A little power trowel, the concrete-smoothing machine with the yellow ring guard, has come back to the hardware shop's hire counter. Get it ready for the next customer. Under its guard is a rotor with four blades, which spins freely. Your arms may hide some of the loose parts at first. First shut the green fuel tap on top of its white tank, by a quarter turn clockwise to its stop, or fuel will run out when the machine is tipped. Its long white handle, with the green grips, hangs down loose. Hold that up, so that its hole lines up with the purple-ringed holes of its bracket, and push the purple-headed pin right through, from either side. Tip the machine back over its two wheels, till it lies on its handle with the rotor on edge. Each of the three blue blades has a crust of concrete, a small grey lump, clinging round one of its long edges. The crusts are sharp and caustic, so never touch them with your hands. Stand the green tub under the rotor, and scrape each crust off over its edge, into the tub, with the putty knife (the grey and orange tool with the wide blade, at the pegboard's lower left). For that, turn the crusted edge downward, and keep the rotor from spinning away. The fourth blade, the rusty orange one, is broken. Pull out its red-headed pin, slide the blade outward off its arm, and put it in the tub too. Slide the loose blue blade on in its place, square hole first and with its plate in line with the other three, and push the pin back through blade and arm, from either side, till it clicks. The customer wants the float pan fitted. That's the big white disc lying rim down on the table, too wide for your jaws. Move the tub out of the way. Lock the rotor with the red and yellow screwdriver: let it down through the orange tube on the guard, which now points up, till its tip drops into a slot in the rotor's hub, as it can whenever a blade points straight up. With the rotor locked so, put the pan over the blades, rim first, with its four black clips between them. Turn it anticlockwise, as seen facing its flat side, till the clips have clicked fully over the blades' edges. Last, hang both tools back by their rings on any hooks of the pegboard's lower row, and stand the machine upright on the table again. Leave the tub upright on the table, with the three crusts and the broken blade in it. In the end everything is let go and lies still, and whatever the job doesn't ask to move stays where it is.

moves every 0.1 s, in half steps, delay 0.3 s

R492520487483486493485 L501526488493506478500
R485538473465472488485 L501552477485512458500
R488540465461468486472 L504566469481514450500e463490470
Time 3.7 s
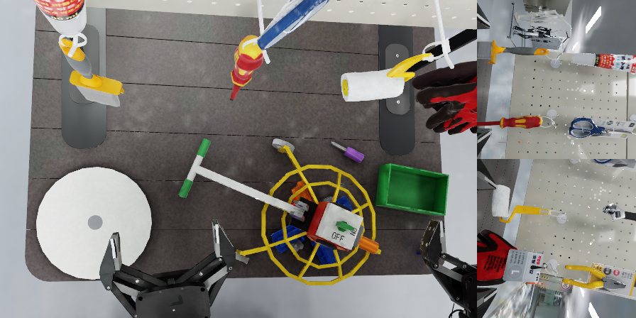C577 R606633256491494599598479507107e633640117 L510640253487480597599492511107e503642115

R487540467461466486481e578474517 L505568467480514445500e448488474
R487542467460466484472e578476534 L508568467479516446500
R487536469461466483481 L508568467480516448500
R484534470460466484475 L503568468481516446500e449486482
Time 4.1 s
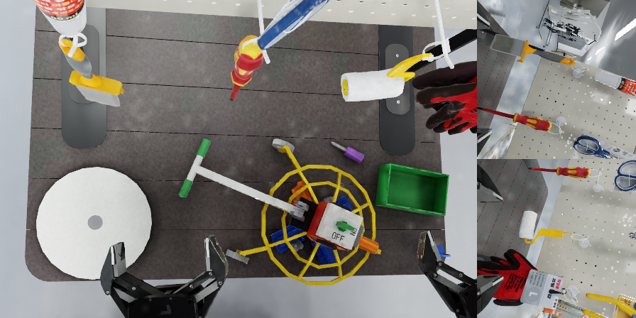C577 R602642250472520594592477532082e641637118 L510650249490494599592461507107e499640111

R486534471460466484483 L499568470479514446500e432486492
R486532471463466484490 L504570476479516449491
R483536471463466484500 L509570480480518448491
R485536475464468485500 L499570487480516448462e451494515
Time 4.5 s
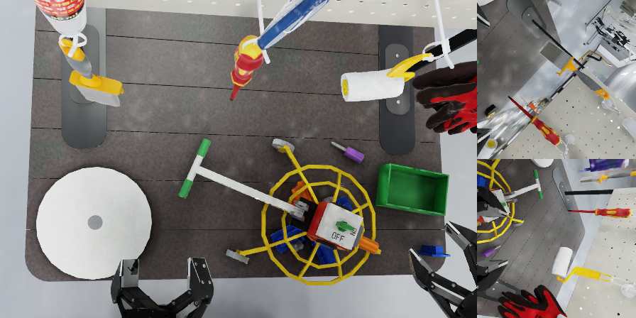C577 R598654241453556568575485565047e656632130 L511666242505512599565424506107e490638107

R489532478467472487500 L496570492480514448467e447496527
R494518491483486493500 L499568497480516448460
R499504502 L500568500480516448472
L494560505483512454483
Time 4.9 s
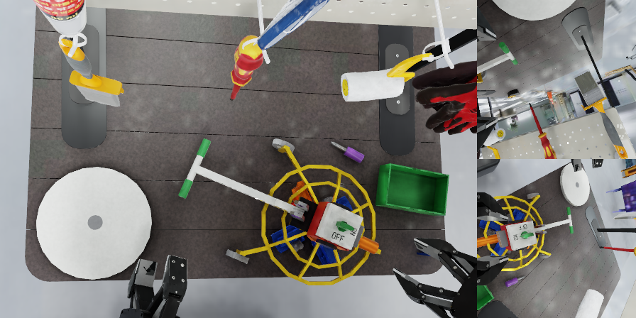C577 R594662234447576538556499583045e663627145 L513681238524520595529405513071e481636110

L494554505484510460494
L494530505492506480500
L494510505
hold
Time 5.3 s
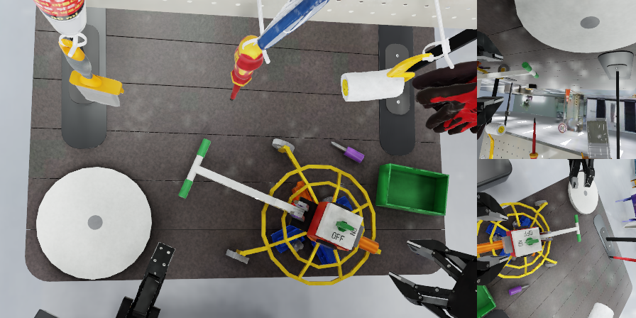C577 R594662234447577536555499583045e664626149 L514694238542520589494403525044e475637117

hold
hold
R481510516504490505491
R462518534505482511491
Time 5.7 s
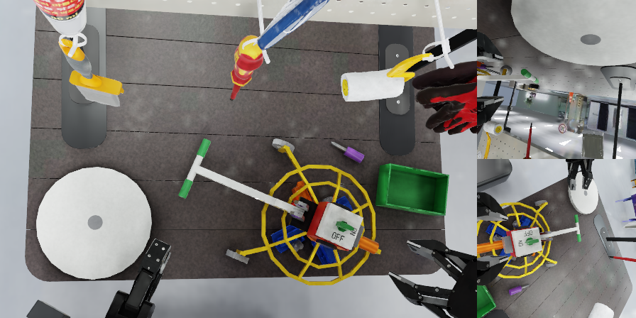C577 R594663234447577536555499583045e664626150 L513695239542521588493404526044e474638120

R454528542505478513489
R448530547507478515493
R459536535504486508500
R467536523504492505500
R474534513501496503500
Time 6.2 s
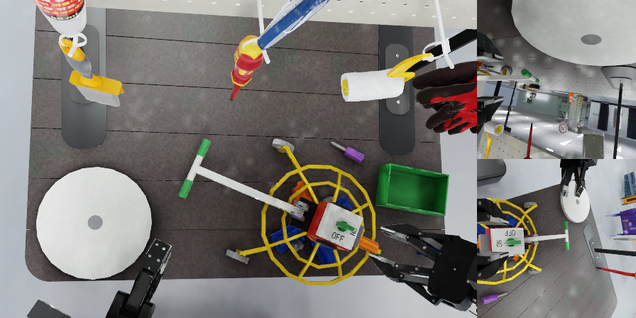C577 R585667242434569530542500591032e663626154 L513695239542521588493404526044e474638120

R479536510
R487518505500498500470
R494504501500498500470
R499498502502500501482
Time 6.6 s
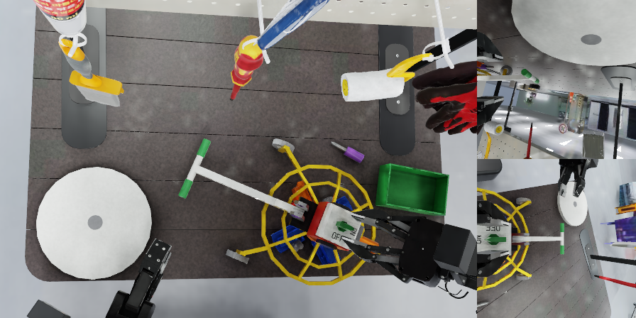C577 R579675246432568529539500592031e659628158 L513695239542521588494404526044e474638120

R497498501500500500494
R498498499500500500494
R498498499500500500494
hold
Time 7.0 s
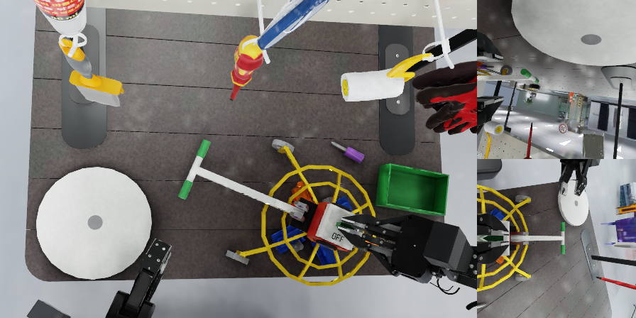C577 R579675246432568529539499592007e658629158 L513695239542521588494404526044e474638120

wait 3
R499498502502526501494
R499498502502552501494
R499498502501560503494
R500498500499562502494
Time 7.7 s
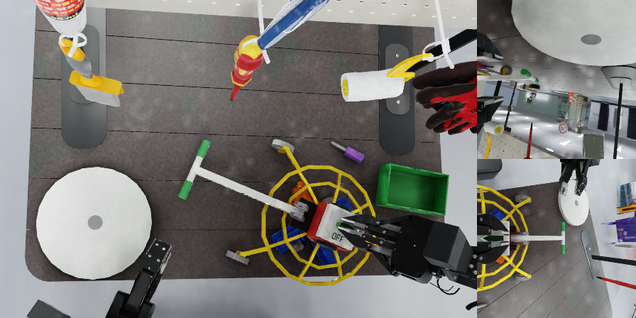C577 R579675247435568534546499589007e654631156 L513695239542521588494404526044e474638120

R502498501499564502494
R502498501501564503494
R502498501501564503494
R502498501501564503494
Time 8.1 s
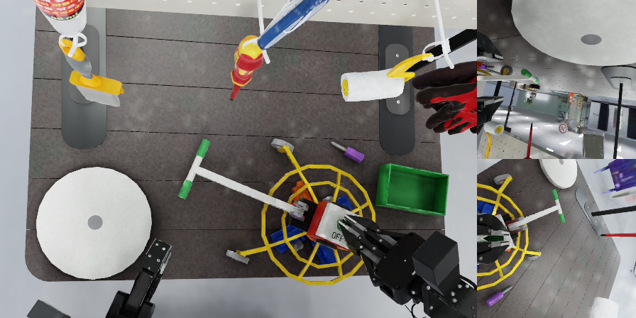C577 R580675247457568560581499559007e638640144 L513695239542521588494404526044e474638120

R503498499501566503494e402504466
R503500499501566503494e458500491
R503500502501562503494
R503500502500562500494
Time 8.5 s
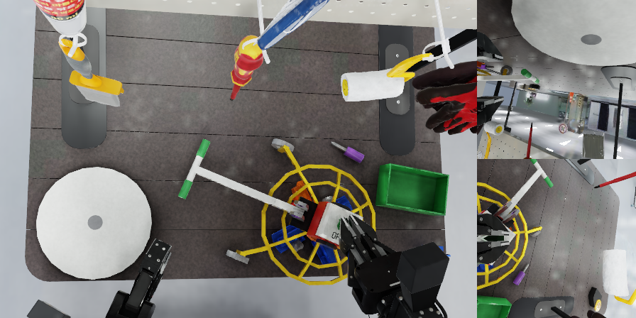C577 R580675247490568573599499515007e616646136 L513695239542521588494404526044e474638120

R501500503500546500494
R501500503500532500494
R501498503500530500494e504500529
R501498503501532498494e503500534
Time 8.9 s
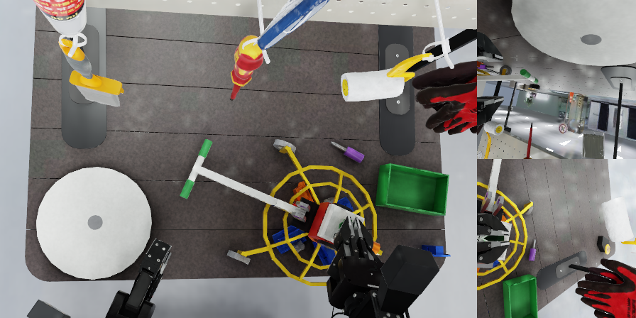C577 R582675247518568572597500477007e611646136 L513695239542521588494404526044e474638120

R499498504501516498536
R497498505500502500536
R498500503500500500527
R499500502500500500509
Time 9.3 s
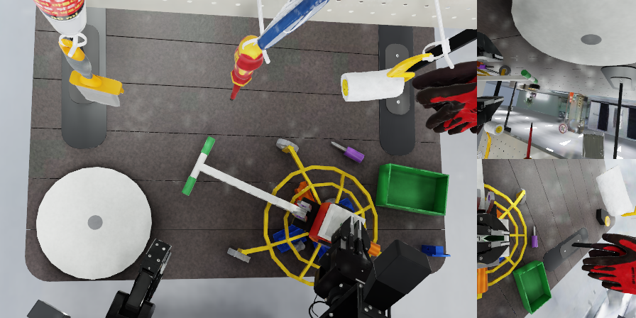C577 R582675247533567566589499455015e611646141 L513695239542521588494404526044e474638120

hold
hold
hold
hold
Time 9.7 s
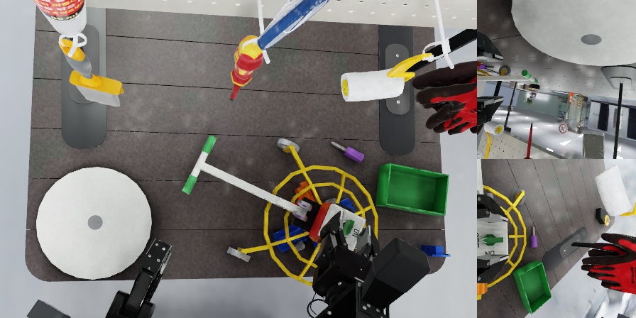C577 R582675247533568566590499455042e611646142 L513695239542521588494404526044e474638120

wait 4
R502476501
R503452502500496500500
R519464522494472498500e558496542
R537492538486448495500e603488566
R560502554487440491500
R557506554486436493500
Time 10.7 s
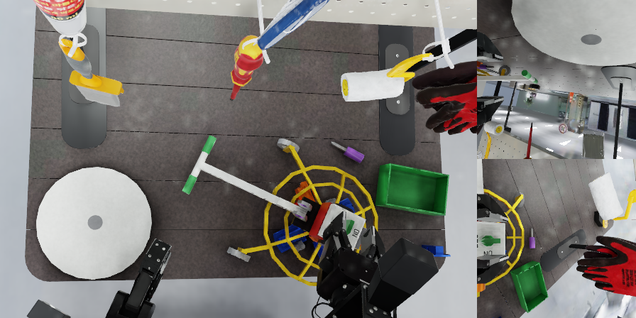C577 R580671247525571566594499466042e616645146 L513695239542521588494404526044e474638120

R559512552482436490500
R560512554484436489500
R556518553485436490500
R556526549484436489500
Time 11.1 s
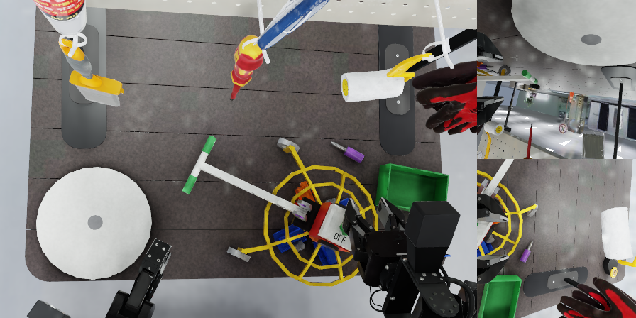C577 R588674255499578563599494509042e635639160 L513695239542521588494404526044e474638120

R553544543484438489500e566396577
R551560542485440490500e538410568
R553580536484442489500e509432562
R552590533484444489500
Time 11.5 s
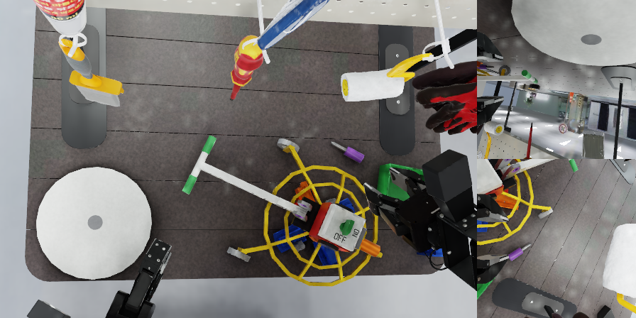C577 R596679264475585547583494555042e653622177 L513695239542521588494404526044e474638120

R541572526488458489500
R526552518493472493500
R515526510497488498500
R509510501
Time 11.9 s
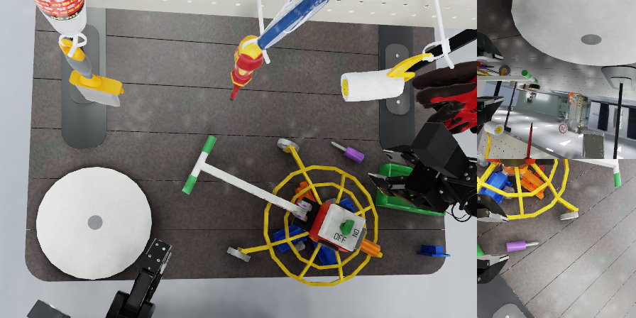C577 R604694271465590525554498584042e655610189 L513695239542521588494404526044e474638120

hold
hold
hold
R481506514500500500492 L509510526
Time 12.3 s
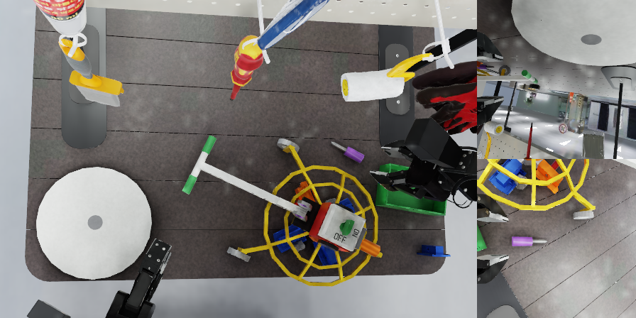C577 R607699273465592519547499588042e650610192 L513695239542521588494404526044e474638121

R464512528500502500492 L520518552498502499500
R470518523500500500495 L530516566
R490522510 L528516565501504498500
R502524504 L526516557
R500526500 L520512548
R501528496 L521508536
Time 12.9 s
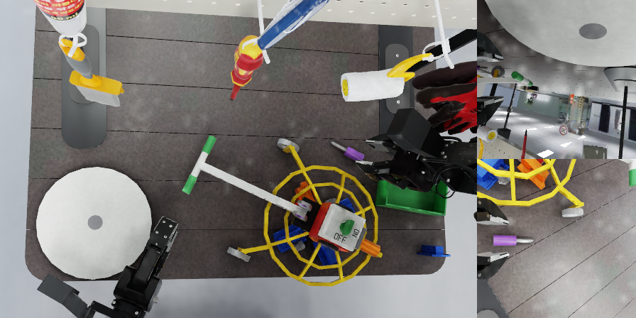C577 R601702277464591520547499588035e643611195 L517699248544521587494404526044e477641130

R503526495 L518506530
R502520497 L514504522
R502518497 L512502518e497498522
R501518496 L511502515e495498521
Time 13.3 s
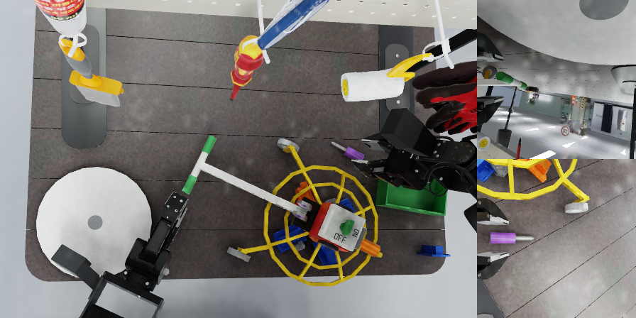C577 R601706278465591520547499588035e639612196 L520702258545521587494404526044e480642141

R501518496 L508502513
R502518497 L508504513
R503516495 L508504513
R502516494 L510502514
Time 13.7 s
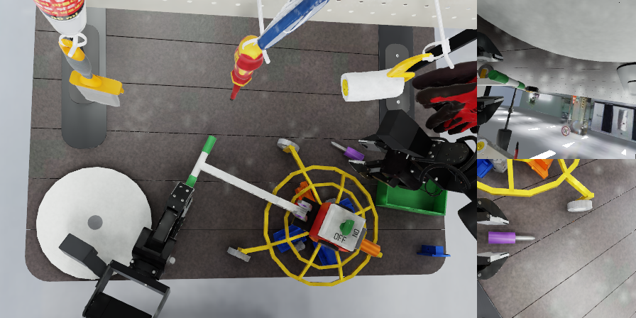C577 R601709278465591520548499588035e637613196 L522702261545521587494404526044e481642145

R501512496 L506500509
R501508496500500500465 L505498503500500500480
R502504497500500500465 L504500501500500500480
R504504498498500499479 L504500501500500500487
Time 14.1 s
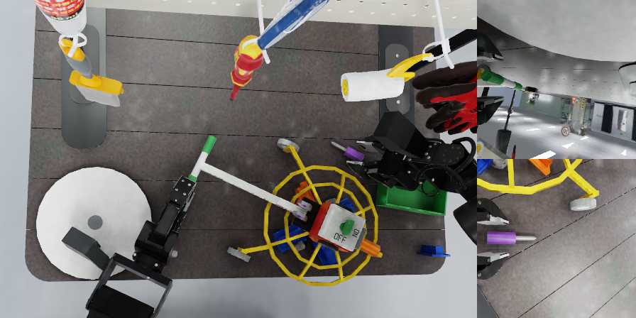C577 R601711278465591520548499588035e635614197 L523703263545521587494404526044e482642147

R504502498498500499485
R502502497500500500486
R502502497500500500486
R504504498
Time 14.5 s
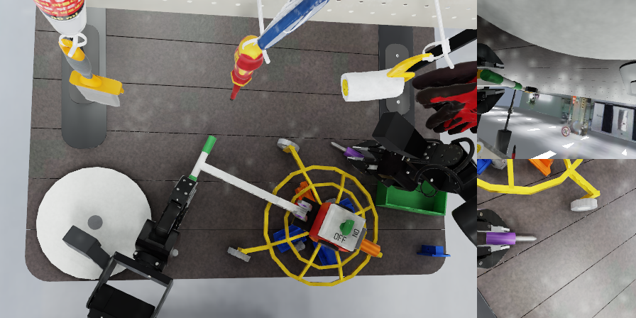C577 R601712278465591519548500588016e635614197 L523703263545521587494404526025e482642148

R501504498
hold
hold
hold
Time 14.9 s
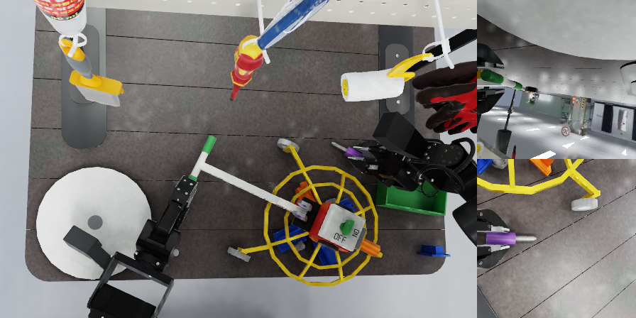C577 R601712278465591520547499588016e635614197 L524703263545521587494404526025e482642148

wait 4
R502468494 L497468501514500515500
R501434491 L496436502530500528500
R500402478502510504490 L502412497540502537500
R491386460503518507490 L508402491544502542500
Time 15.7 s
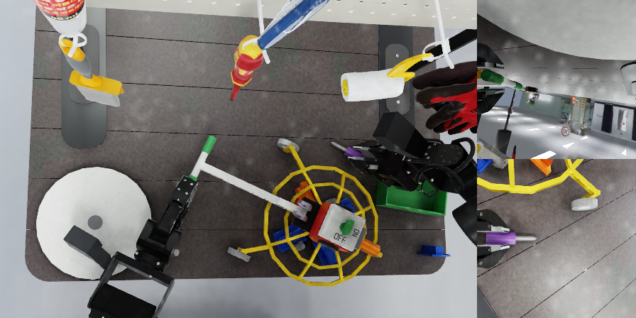C577 R601710276465592519548500588016e639613195 L524700264544519588499402522025e482642146

R490388440503522509490 L522398486545506543500
R484392431504526512490 L531402480545508543500
R484408431501532513490 L541408475545510543500
R480420433501534513490 L551414472544514545500
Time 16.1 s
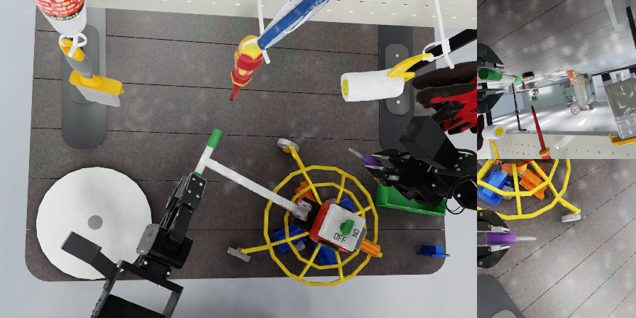C577 R601689268465591524559501581016e654610189 L525681263542504591530405491025e478642140

R473444430502544518490e496574422 L560424469539514546500
R466464430502552521490e471598405 L563430468536512547500
R457486422499558523490 L558446469527510538500
R454496422499562523490 L547462474517504531500
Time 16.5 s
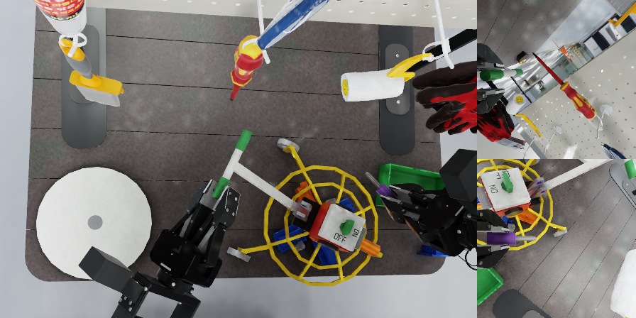C577 R597674256465588533576506565016e661615177 L534664259549492587555425462025e475641137

R452500418497566525490 L539472478513502526500
R451502416497564525490e443554361 L537478482511502522500
R445510428499558523490e434540374 L520490489505500513500
R435522436498552520490 L506496495
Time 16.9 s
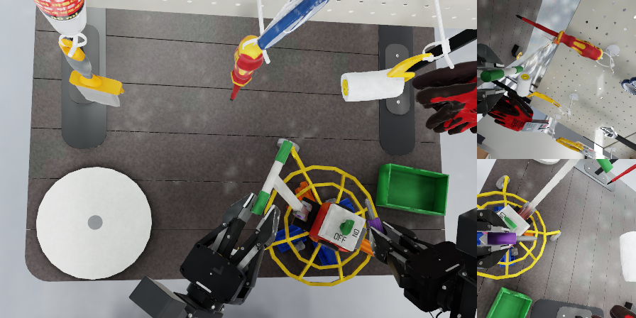C577 R588670240472581551596520521016e649635153 L546653253556491583571453447025e471639137

R414540455496546519490
R403556475496544519490
R406562491497536515490e423510478
R413562499496526512490e442506506
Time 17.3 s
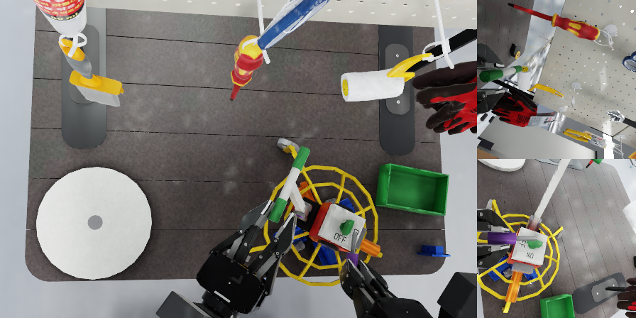C577 R576674230484577561592534481016e632643131 L549652252556492583574459446025e471639137

R442548521499512504490
R463536533499504502490
R491516528e502504536
R499502509e515502520
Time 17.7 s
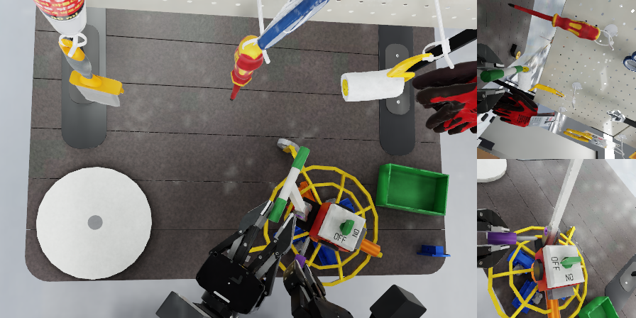C577 R561684230490577563583541463016e619645127 L548652252556492582574459446025e471639137

hold
hold
hold
hold
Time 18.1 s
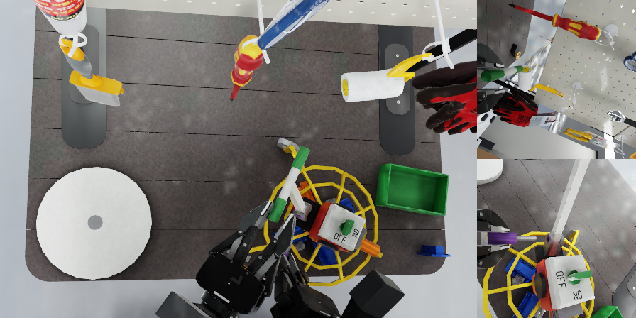C577 R558687234490577563583541462016e616645132 L548652252556492582574459446025e471639137

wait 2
R506502512
R511502522
R515502525499498497490e530500540
R512502521e537500545
R510500521501498496490
R506500519498500496490
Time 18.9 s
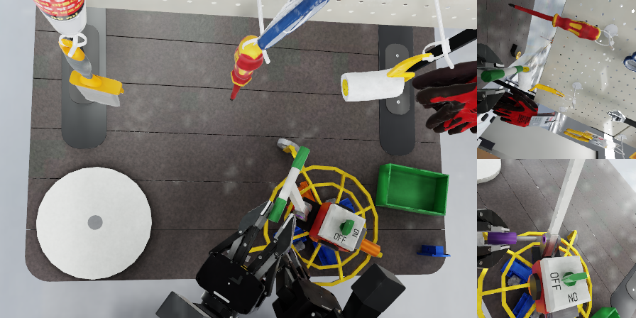C577 R559688236490577563583541462015e617646134 L548652252556492582574459446025e471639137

R508500520498500496490e517496539
R510500521499500494490e524494543
R509500518500500493490
R503500509
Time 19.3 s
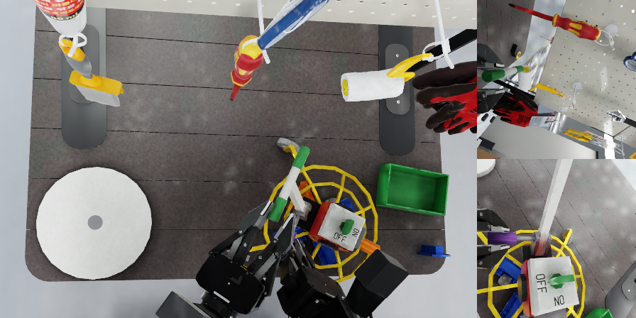C577 R561688240492578562584539462016e622645141 L548652252556492582574459446025e471639137

R503500509498500499490
R505500511498500496490e516494530
R509498516e519492535
R507498515501498496490
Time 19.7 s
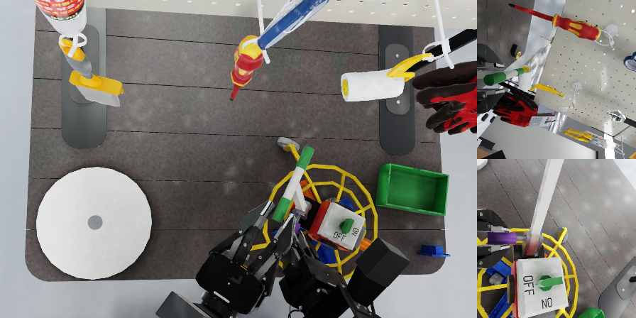C577 R562688242494579561585536462016e624645147 L548652252556492582574459446025e471639137

R504500508
hold
hold
hold
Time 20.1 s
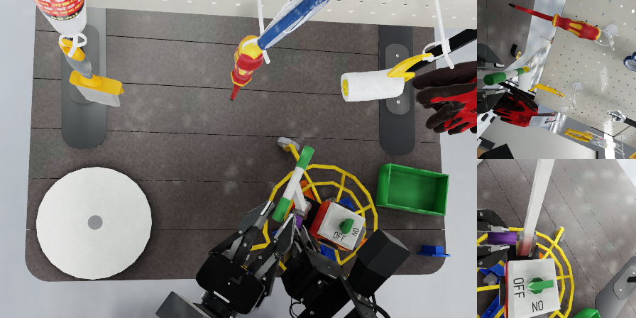C577 R563688245495580560586534462016e627644151 L548652252556492582574459446025e471639137

R502500504
R503500507
R502500504
hold
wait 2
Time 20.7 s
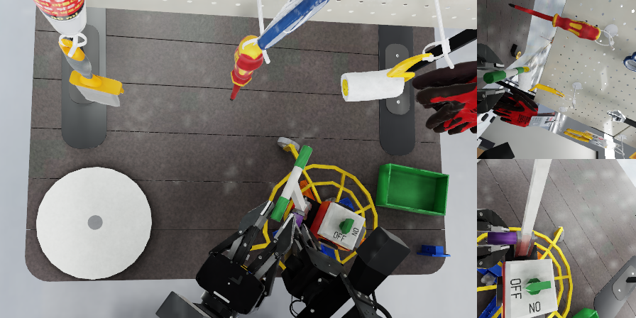C577 R563688245496580560586534462016e627644152 L548652252556492582574459446025e471639137

hold
R501500503500502500514
R501500503500502500511
R502498501500500500508
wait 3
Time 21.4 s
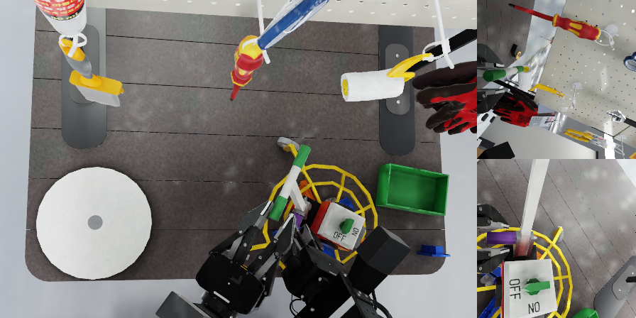C577 R563688245496580560586534462025e627644152 L548652252556492582574459446025e471639137

hold
R494494481
R487488462
R492474434
R504460420
R547472428 L501502503507494532511
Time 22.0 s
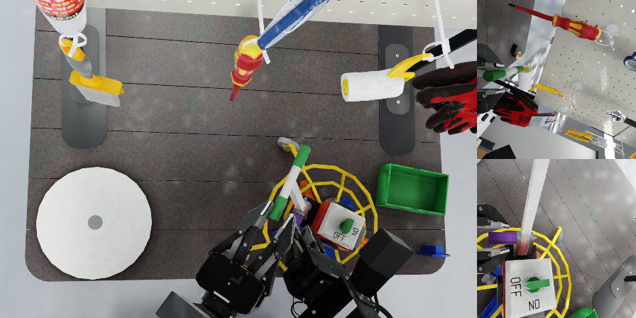C577 R563686243496579561586534461025e629644149 L548652252556492582574459446025e470639137

R585490437 L502502504516486562511
R608500448 L507492505523484576512
R606502452 L511494502523484584506
R606506469500498493500 L511492502523484586500
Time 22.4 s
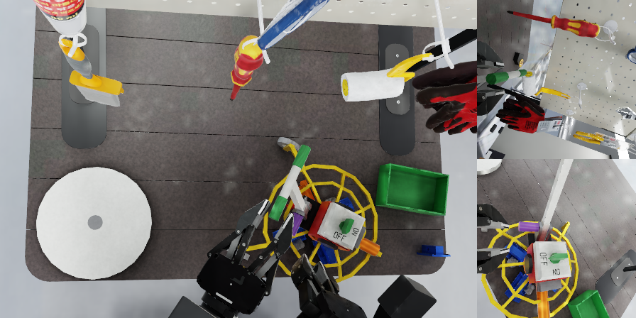C577 R572680229496579561586534462025e639641140 L548653252552501586584481450034e468638139

R605512485501496488500 L512488504523484586500
R601516511504494488507 L513488502524484585500
R600522528504490483507 L516488501523484584500
R601528550506488477510 L519492501522484585500e564512576
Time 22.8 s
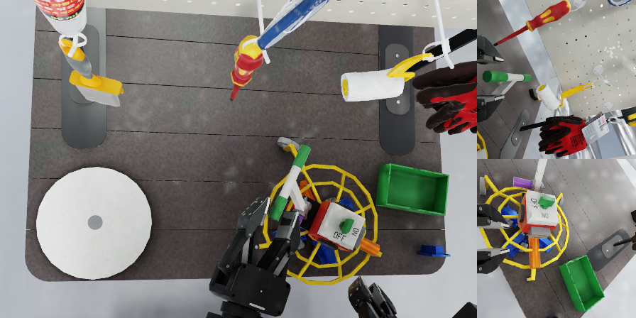C577 R591680223497579561587532463025e655633132 L547654253536514592584538462039e465636146

R599530564505488475507e527476528 L520488502524484585500e575504585
R598528572507488476509e517484531 L522498500517488570500
R597530574507488476506 L519496501514492558500
R595528570507490476500 L511496502508496530461
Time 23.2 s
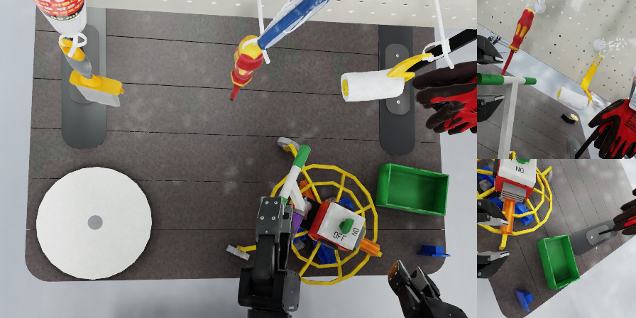C577 R613686232502577564594520473037e668623135 L547653254508513599539591485039e475637161

R588526566506490477500 L512496501504502508461
R565524547502492482500 L504498501502500501474
R549518534502494487500 L506502499500500500487e505508486
R523512516502496494500 L504502501500502500487e505508486
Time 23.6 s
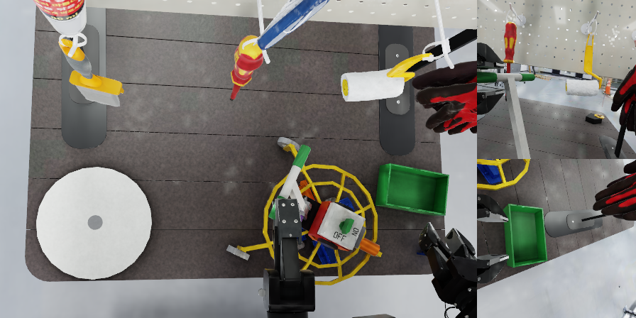C577 R630690245508573568598507482042e670621141 L549652255501508600516598492020e483635171

R508506503 L503502499500502500487
R499504497
R499504497
R499504497
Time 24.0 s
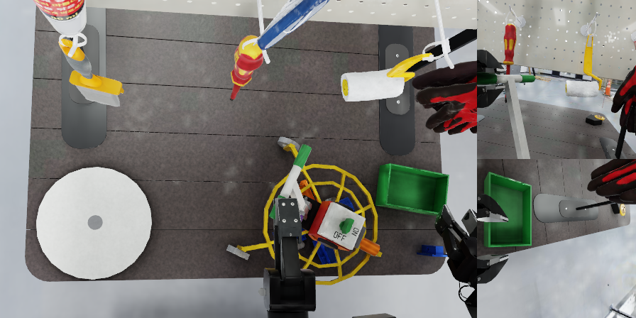C577 R638693251511571570599500486042e671620145 L549652255501507600515599493014e484636170

R499504497
R499504497
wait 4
L484504509496500492490
L466508518492500483490
L443512524487498477490
L426518529484496474490
L416526534483494469490e447498447
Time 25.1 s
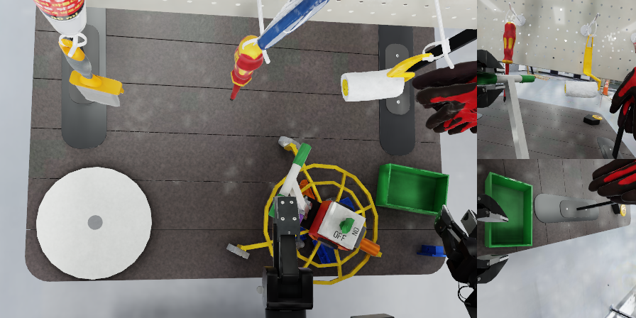C577 R638693251510571570599499486042e671620145 L549652256504508600519598491014e481636168

L409532537481494468490e449496443
L406542535479496466490
L406548535478496465490
L407556533479494466490
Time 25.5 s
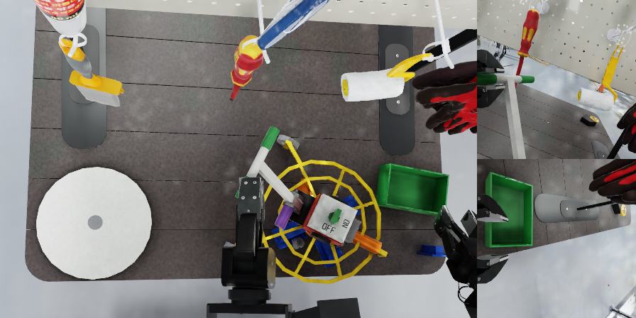C577 R638693251510571570599499486042e671620145 L535655263508519598543588480014e470635159

L411562531479494466490
L417570528478496465490
L421576526478496465490
L431582523478496465490
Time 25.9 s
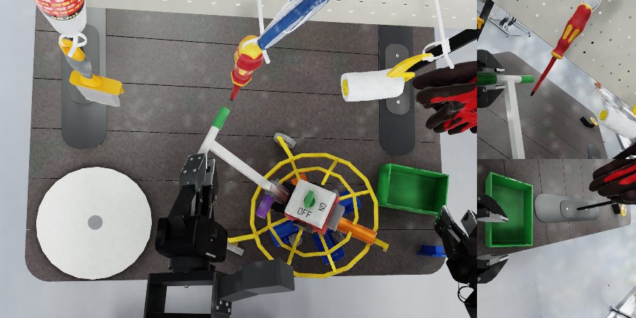C577 R638693251510571570599499486042e671620145 L522662270514527595563572470014e463633153

L439586519478496465490
L462590513478498465490
L482592509478500465490
L507588505479502464490
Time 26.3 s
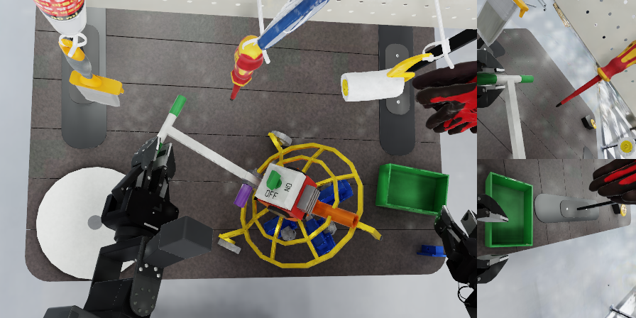C577 R638693251510571570599499486042e671620145 L509675276523535591579547462014e461633151

L519584504479502466490
L523576501482500470490
L520566502483500471490
L516552501487500477490
